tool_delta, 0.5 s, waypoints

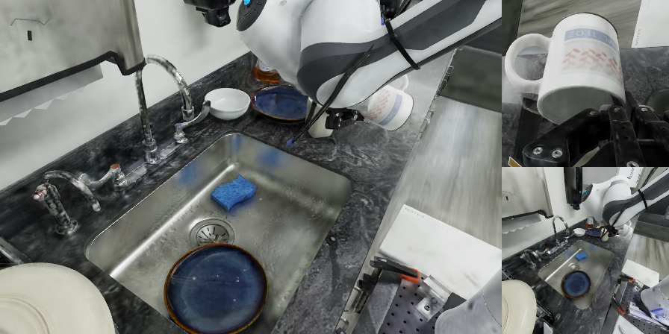R 237 344 580, 67 65 35, -28 66 -70, 8. Camera 554, 3 65 76, 100 -5 0

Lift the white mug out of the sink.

R574457561503516421492
